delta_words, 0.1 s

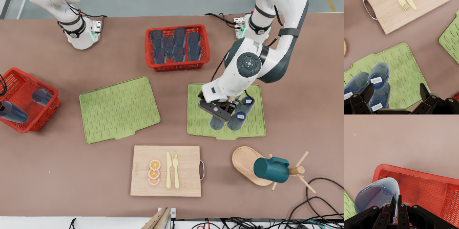R -788 818 350, 2 100 -2, -96 3 27, 8. L 145 827 345, -14 99 5, -85 -15 50, 90. Camera 1040, -3 93 35, 100 3 0

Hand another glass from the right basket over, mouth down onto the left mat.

R right 7 up 52 away 9 tipaway 1 cw 1 tipleft 1 close 8 L left 15 up 12 away 13 tipaway 2 ccw 2 tipleft 5
